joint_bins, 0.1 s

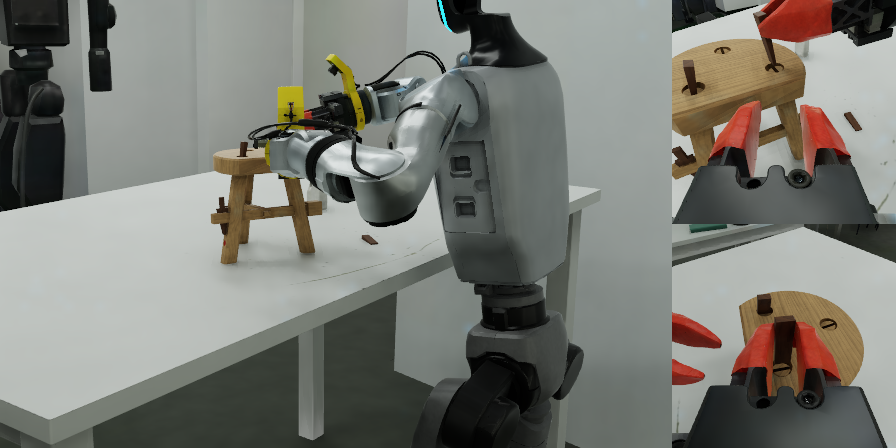R joints -55 -30 36 -33 77 42 -35, 288 76 192, 62 75 -22, 77 -64 0, 12. L joints 21 68 22 -40 -64 16 -28, 241 124 160, 63 -75 -18, -76 -65 0, 25. Camera -548 1095 352, 57 -79 -23, -81 -59 1

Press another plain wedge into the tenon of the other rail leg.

128 128 128 128 128 128 128 0 128 128 128 128 128 128 128 74
